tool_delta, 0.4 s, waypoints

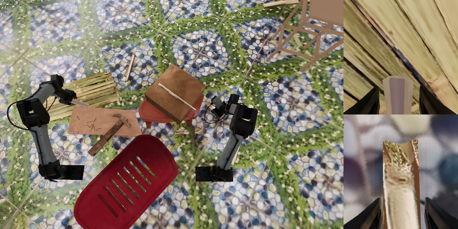R 310 1184 375, -37 87 32, 69 2 72, 51. L -702 1171 429, 4 100 -2, 30 1 95, 47. Camera 1199, 0 96 27, 100 0 0

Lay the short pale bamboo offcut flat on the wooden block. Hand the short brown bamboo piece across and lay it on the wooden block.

R500500500499500501458 L499496502501499500456
